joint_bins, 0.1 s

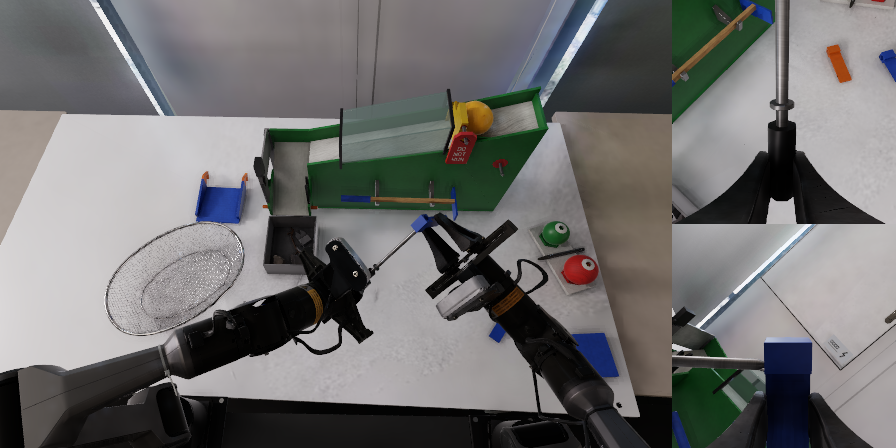R joints 14 63 -24 -40 -51 -16, 285 -120 331, 73 67 13, 37 -54 75, 23. L joints -63 75 -54 22 27 -25, 222 -10 242, 51 -54 -67, -78 -62 -10, 14. Camera 3 0 875, 46 5 -89, 6 -100 -2

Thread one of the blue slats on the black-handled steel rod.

125 127 126 123 129 133 31 128 128 128 128 128 127 0
